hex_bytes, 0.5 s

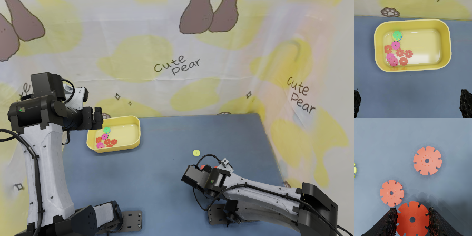R 135 799 245, 15 85 51, 66 30 -69, 32. L -302 529 344, -3 87 48, 100 -1 7, 94. Camera 841, 0 83 56, 100 0 0

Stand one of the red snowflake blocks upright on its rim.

8C86FB84E7835B8BA5B55800800800800800800000
